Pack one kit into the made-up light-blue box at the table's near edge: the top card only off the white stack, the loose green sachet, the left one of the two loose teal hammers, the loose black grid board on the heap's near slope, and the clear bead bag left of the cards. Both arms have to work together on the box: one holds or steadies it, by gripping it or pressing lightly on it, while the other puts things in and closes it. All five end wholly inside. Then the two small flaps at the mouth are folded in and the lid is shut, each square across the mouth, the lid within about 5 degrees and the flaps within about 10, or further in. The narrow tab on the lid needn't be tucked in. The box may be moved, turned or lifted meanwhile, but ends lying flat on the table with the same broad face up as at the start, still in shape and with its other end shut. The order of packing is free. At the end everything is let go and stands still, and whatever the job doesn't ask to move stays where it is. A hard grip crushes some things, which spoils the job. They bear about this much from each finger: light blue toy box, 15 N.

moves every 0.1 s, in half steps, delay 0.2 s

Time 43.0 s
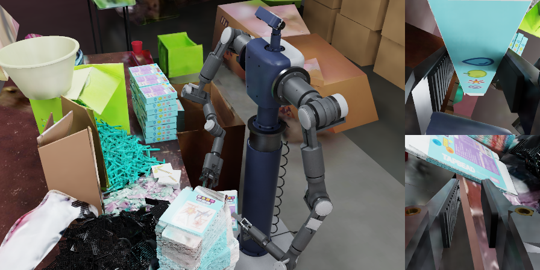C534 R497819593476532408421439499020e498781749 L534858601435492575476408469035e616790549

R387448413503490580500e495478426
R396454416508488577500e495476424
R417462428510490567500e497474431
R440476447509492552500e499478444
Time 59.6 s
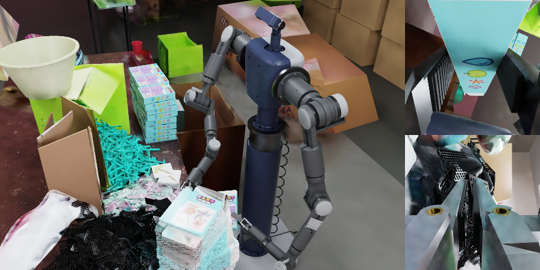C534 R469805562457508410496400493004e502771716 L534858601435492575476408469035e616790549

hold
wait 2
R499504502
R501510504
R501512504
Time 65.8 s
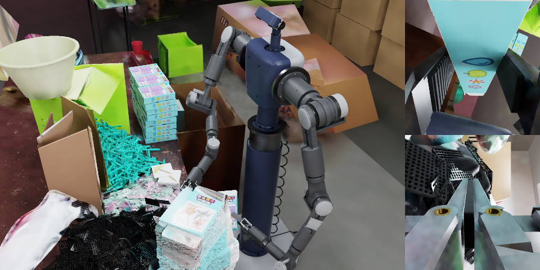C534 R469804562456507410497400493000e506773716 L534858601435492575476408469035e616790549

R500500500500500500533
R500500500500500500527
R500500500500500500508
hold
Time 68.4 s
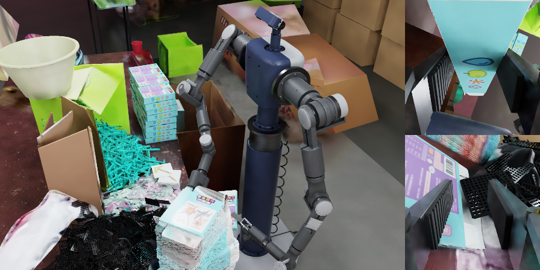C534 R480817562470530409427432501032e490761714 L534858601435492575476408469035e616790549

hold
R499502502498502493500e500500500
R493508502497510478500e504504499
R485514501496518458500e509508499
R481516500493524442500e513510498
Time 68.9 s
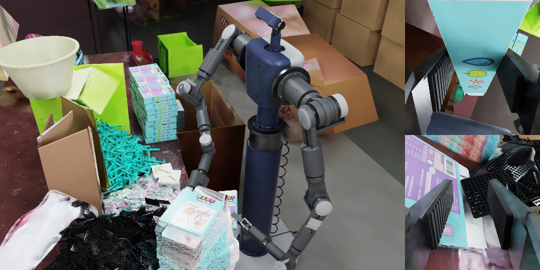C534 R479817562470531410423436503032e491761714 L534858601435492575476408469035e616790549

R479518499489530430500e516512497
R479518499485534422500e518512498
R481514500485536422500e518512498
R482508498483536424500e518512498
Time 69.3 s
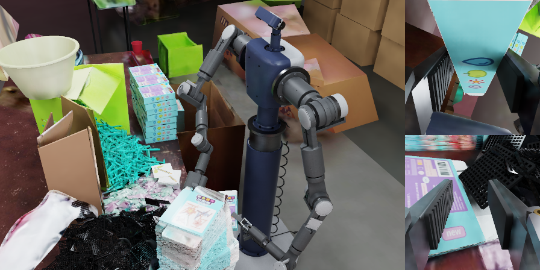C534 R476819561469539413405478523032e493763713 L534858601435492575476408469035e616790549

R482502496481532427500e516512497
R482500498486528440500e513510498
R484498498488522455500e511506498
R492498499492514474500e507504498
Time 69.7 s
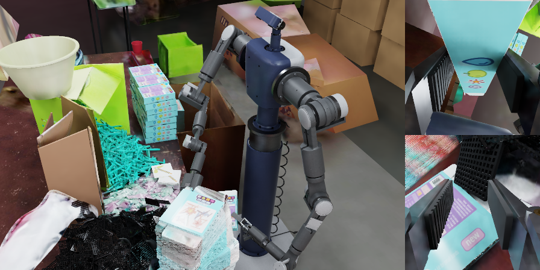C534 R472820560472545415418535546032e496765713 L534858601435492575476408469035e616790549

R496502501497506490500e503502499
hold
hold
hold
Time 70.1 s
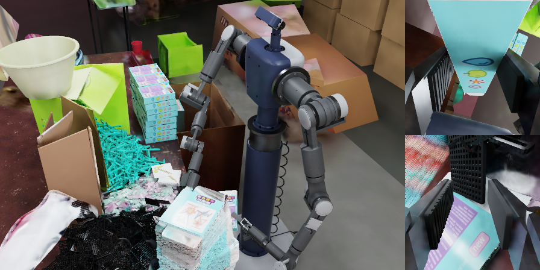C534 R470820560472546416430550550032e497766713 L534858601435492575476408469035e616790549

hold
R497502497
R491506495
R491506495
R495502496
R498502495
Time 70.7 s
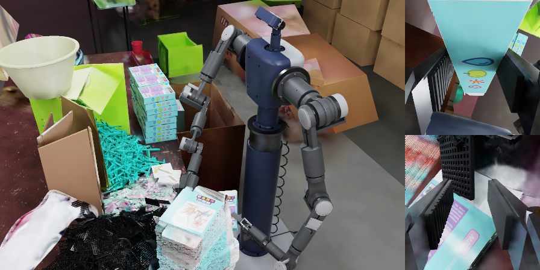C534 R468823560472546416430550551032e497765712 L534858601435492575476408469035e616790549

R496504492
R497502490
R498502493
R500502494
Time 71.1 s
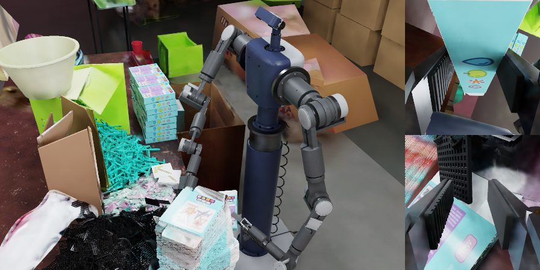C534 R468824559472546416430550551032e497764711 L534858601435492575476408469035e616790549

R500502494
R498502493
R498500493
R499500496
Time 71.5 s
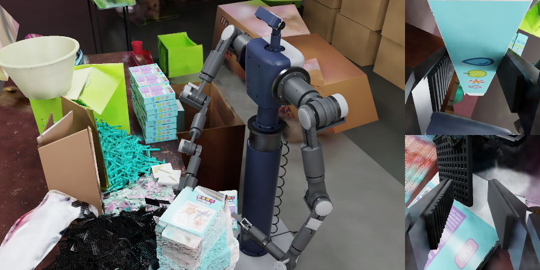C534 R467825558472546416430550551032e497763709 L534858601435492575476408469035e616790549

R499500496
R499502497
R499500496
R499502496
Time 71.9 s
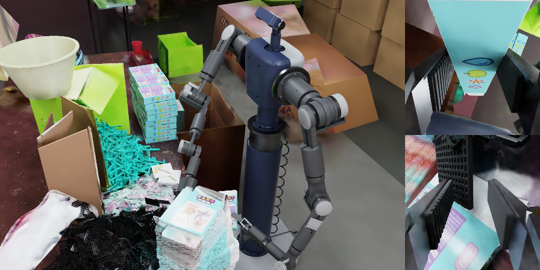C534 R467825557472546416430550551032e498761707 L534858601435492575476408469035e616790549

R500500494
R499500496
R499500496
R499502496
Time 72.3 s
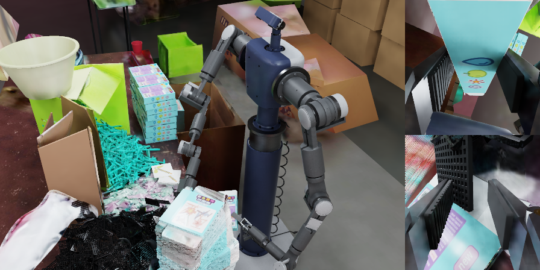C534 R467825556472546416430550551032e498760706 L534858601435492575476408469035e616790549

R499502496
R499500496
hold
hold
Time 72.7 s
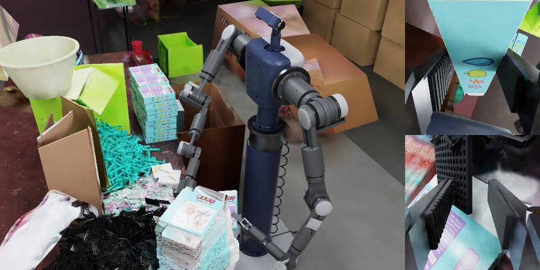C534 R466826556472546416430550551032e498760705 L534858601435492575476408469035e616790549

hold
hold
R508494494500500500487
R515488488500500500487
R512492491501500498486
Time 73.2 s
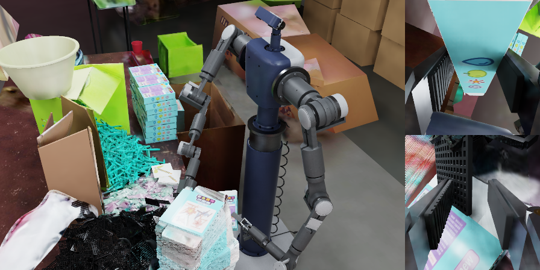C534 R466826555472547416430550551030e498759704 L534858601435492575476408469035e616790549

R505498498
hold
hold
hold
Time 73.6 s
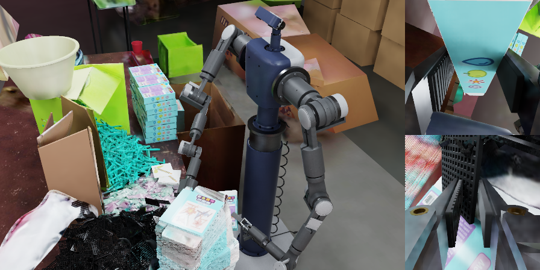C534 R467824554472547416430550551014e499759703 L534858601435492575476408469035e616790549

hold
R509490499500500500494
R515482499500500500494
R520480499
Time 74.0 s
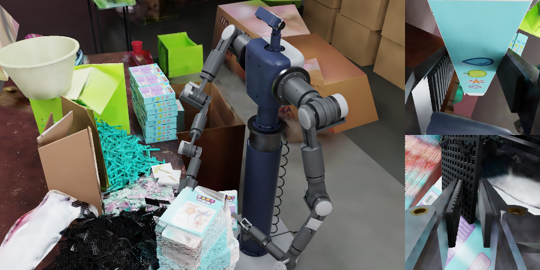C534 R468823554472547416430549551013e499759703 L534858601435492575476408469035e616790549

R511488498
R511488500498500499493
R515482501500500500493
R519480500
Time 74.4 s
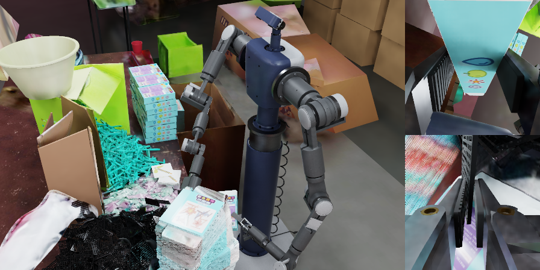C534 R472819553472546416430550550006e500761704 L534858601435492575476408469035e616790549

R513482500
R511482504
R511480510
R509482510
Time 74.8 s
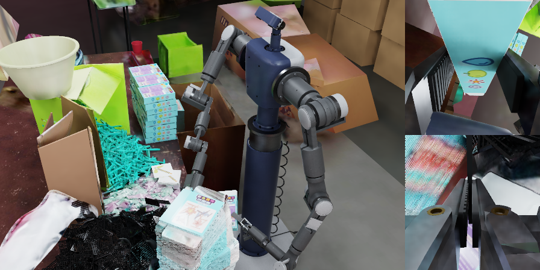C534 R475815553472547416430550551003e501763706 L534858601435492575476408469035e616790549

R504492506
hold
hold
hold
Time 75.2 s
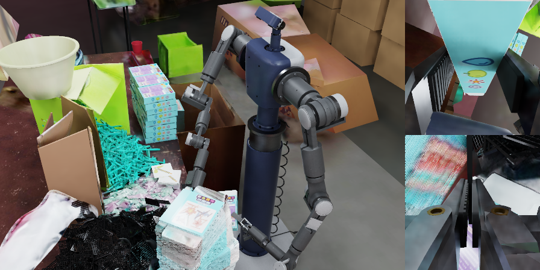C534 R477812554472546416430550551003e500764708 L534858601435492575476408469035e616790549

hold
R502502505499498504497e502506507
R508504518502494513500e505520523
R516510538504492525500e511536540
R525510554502488535500e517550559
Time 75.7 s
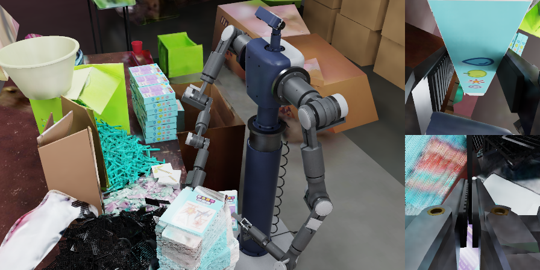C534 R477812555472545415428548550003e501766710 L534858601435492575476408469035e616790549

R535508568504486542500e524560576
R543500581503488544498e531562585
R548486585502490543498e537558592
R549478590500492542498e541552593
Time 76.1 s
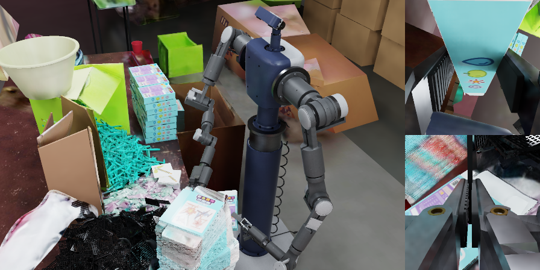C534 R482812567467539414413523543003e505776722 L534858601435492575476408469035e616790549

R547466587499494538498e542544590
R542466579499496532498e538534577
R533468561498498523498e530522559
R521482537500500513498e519512536
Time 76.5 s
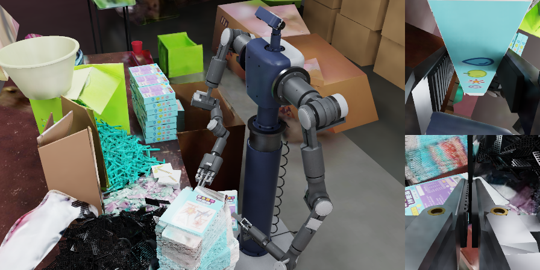C534 R491805585461527412408494539003e512786740 L534858601435492575476408469035e616790549

R510496514e508504513
R503500503
hold
hold
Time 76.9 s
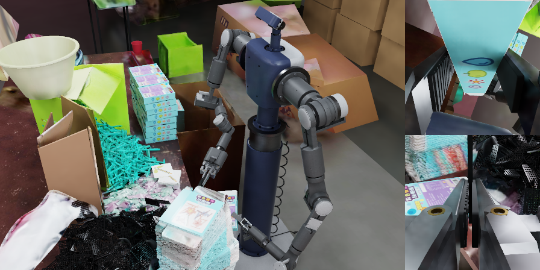C534 R495801591459523412409486538003e516788748 L534858601435492575476408469035e616790549

hold
R502506507502498505498e495500509
R505524527507492522498e489500532
R509550557515484541498e480500563
R521574584523478555498e475496589
R534590608526472564497e470490606
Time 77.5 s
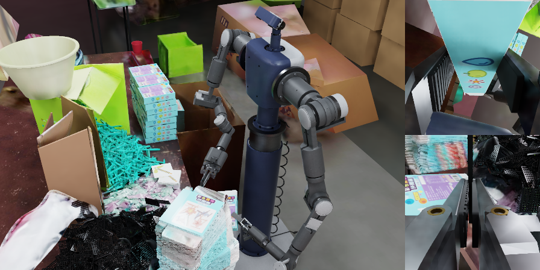C534 R496805595461522411410474533003e514788753 L534858601435492575476408469035e616790549

R548600626528464570498e468480620
R563606639533460569497e471470623
R570604648530458566497e474462620
R575596648527458556500e478458609
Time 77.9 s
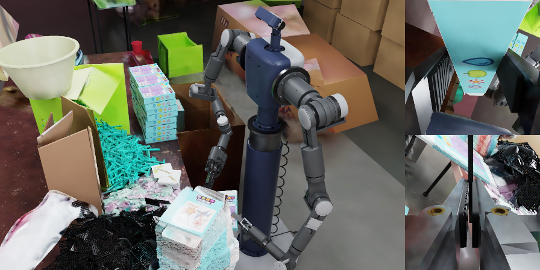C534 R505822618472521406431428504002e508785774 L534858601435492575476408469035e616790549

R568584637526464547500e482458591
R553562608518472532500e488464570
R533536567511482517500e491476542
R511514527504494506500e496490516
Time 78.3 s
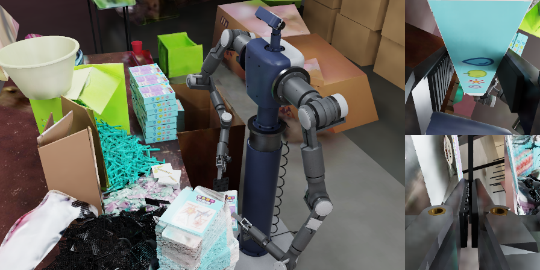C534 R520840646490531405469409474003e504778794 L534858601435492575476408469035e616790549

R500502506
hold
hold
hold
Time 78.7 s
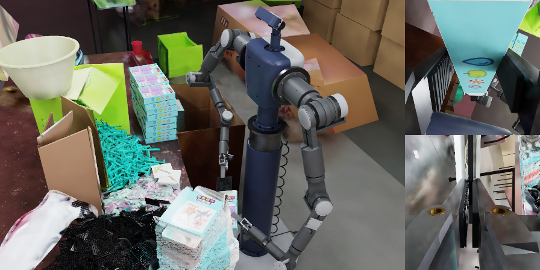C534 R523843652493533406475408469003e503775799 L534858601435492575476408469035e616790549

R500504489
R497508478
R497508473
R498506470
R498506470
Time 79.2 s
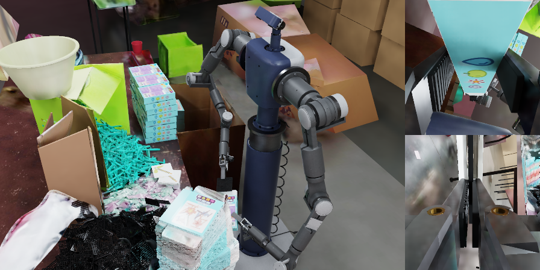C534 R524845650493534406474409469003e503776797 L534858601435492575476408469035e616790549

R499502480e487502476
R499502480e485502476
R499506474
R497506471
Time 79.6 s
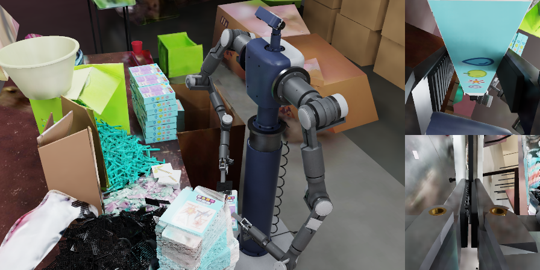C534 R523846645493534406474408469003e503778792 L534858601435492575476408469035e616790549

R497506471
R497508471
R498504482
R500504481
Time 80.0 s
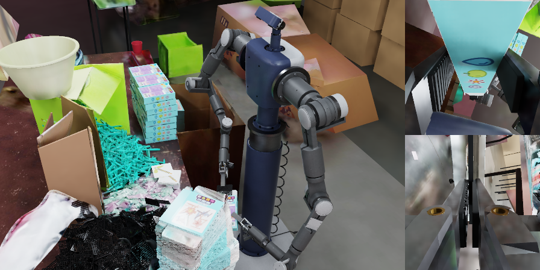C534 R523848639493534406474409469003e502780787 L534858601435492575476408469035e616790549

R498508476
R497506471
R497506471
R497508471
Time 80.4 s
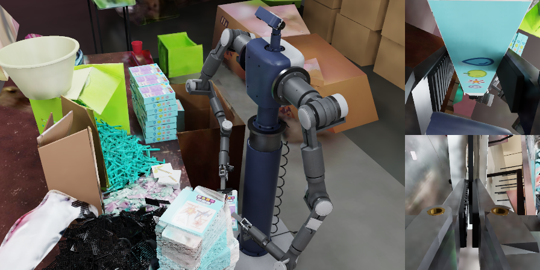C534 R523850636493534406474409469003e503781783 L534858601435492575476408469035e616790549

R498504482
R500504483
R498508476
R497506471
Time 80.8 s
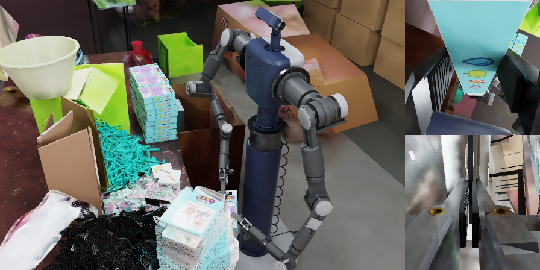C534 R522851631493534406474409469003e504783779 L534858601435492575476408469035e616790549

R497506471
R497506471
R500504481
R501500490
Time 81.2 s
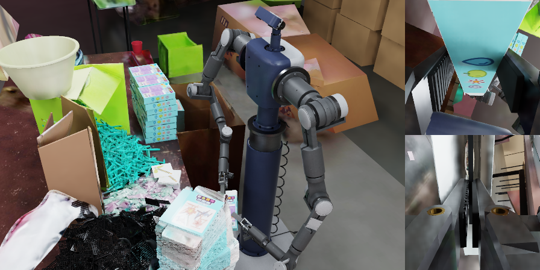C534 R522853625493534406474409469003e505784774 L534858600434492575476408469035e616790548

R498502493
R498500495499500502509
R501500498499500502508
R500500500500500500506
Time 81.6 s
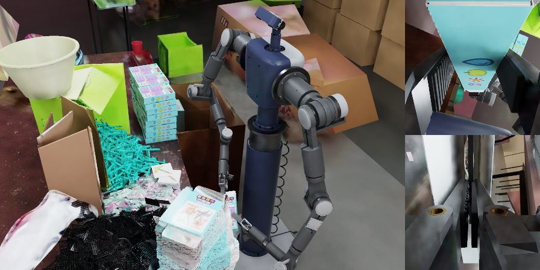C534 R522854624494534406475408469003e505785772 L534858600434492575475408469035e616790548

Re491496495
hold
hold
R500500500
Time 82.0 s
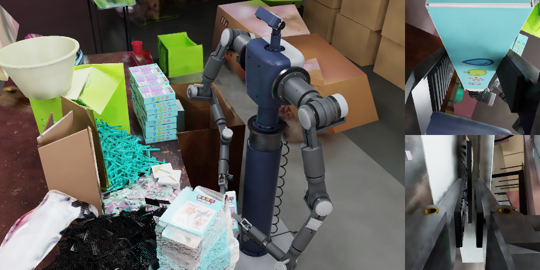C534 R522854624493534406475408469007e505785772 L534858600435492575475408469035e616790548

hold
hold
hold
hold
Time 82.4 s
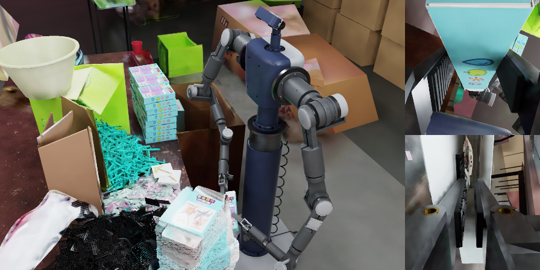C534 R522853624493533406475408469007e505785771 L534858600435492575475408469035e616790548

R501496509
R501492520
R501494522
R499496521
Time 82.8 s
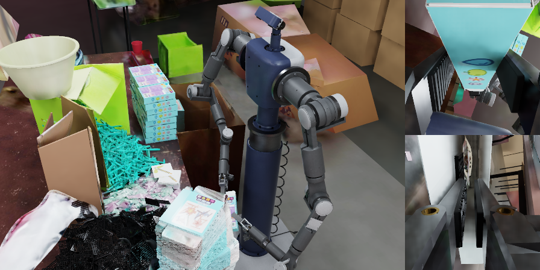C534 R522853624493533406475408469007e505784772 L534858600435492575475408469035e616790548

R500496519
R502496518
R501496515
R500498511
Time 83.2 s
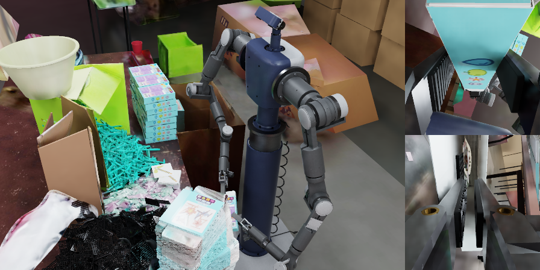C534 R522851628493533406475408469007e504783775 L534858600435492575475408469035e616790548

R501488504500500500515
R499478502500500500515
R498472499500500500510
R498472499
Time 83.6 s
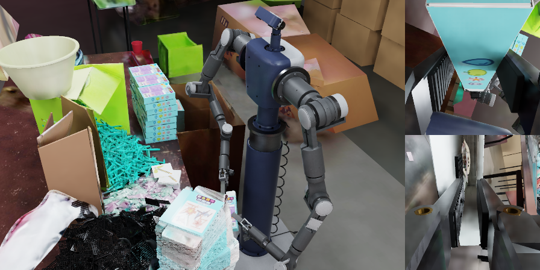C534 R523849629493533406475408469019e502782777 L534858600435492575475408469035e616790548

R500478500
R500490500
hold
hold
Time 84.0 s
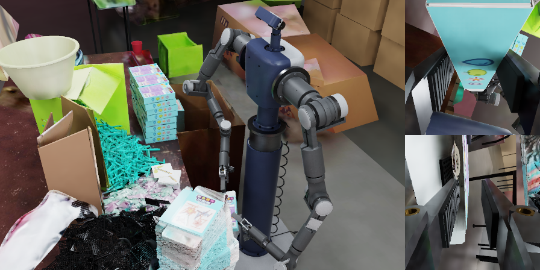C534 R522844629493533406475408469020e498780777 L534858600435492575475408469035e616790548

hold
R493496502499502502500e503502503
R476486502496512505500e515506505
R456474505495524509500e527514508
R444462514493534513500e539518510
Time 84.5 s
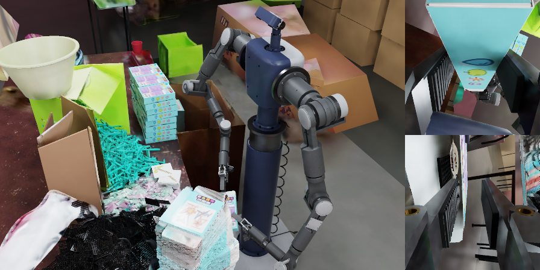C534 R518842629488532406476407472020e500781778 L534858600435492575475408469035e616790548

R432452529492540512500e547520512
R431450543493542513500e550520514
R432452554494544511500e550518514
R443458558495540509500e547516511
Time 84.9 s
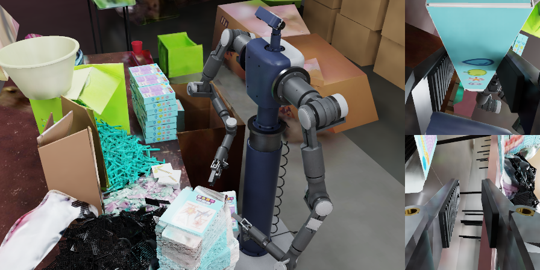C534 R505834634462525411479404482020e506784780 L534858600435492575475408469035e616790548

R460468552498530506500e537510509
R480482533499518502500e523506506
R493494513498506499500e510502501
hold
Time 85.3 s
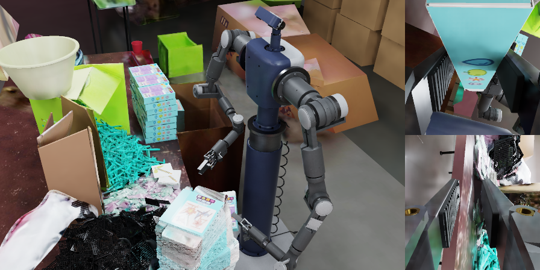C534 R493826645439520423482402489020e514786782 L534858600435492575475408469035e616790548

hold
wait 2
R477494500501510504500e507506487
R421480506500530511500e514514460
R374466514500548513500e522518433
